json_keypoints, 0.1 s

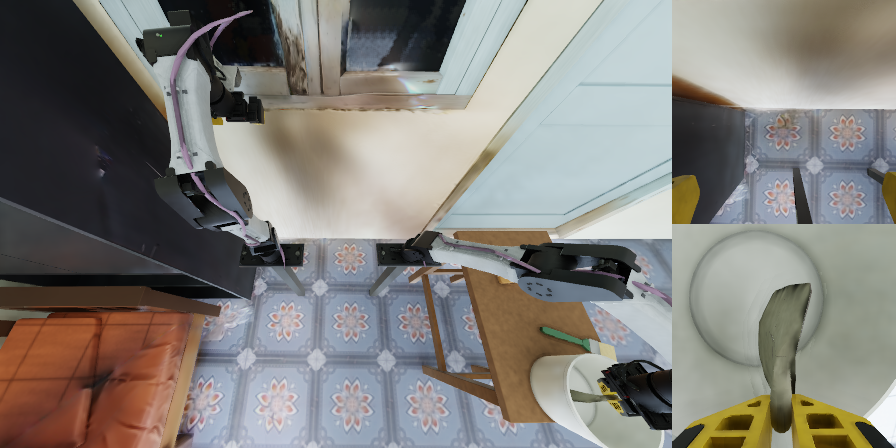R -371 -600 166, -26 -16 -95, -96 -4 27, 9. L 274 278 370, 47 0 -88, 2 -100 1, 94. Camera -241 24 770, 45 -1 -89, -1 -100 1
{"right": {"points": [-339.1, -581.0, 279.9, -356.8, -599.6, 161.8, -384.3, -600.8, 169.6]}, "left": {"points": [217.7, 277.6, 476.0, 275.3, 221.0, 370.4, 273.1, 335.4, 369.8]}}

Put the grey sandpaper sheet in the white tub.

{"right": {"points": [-361.3, -593.7, 217.5, -373.5, -616.8, 99.8, -395.7, -616.8, 104.3]}, "left": {"points": [217.7, 277.6, 476.0, 275.4, 221.0, 370.5, 273.1, 335.4, 369.9]}}
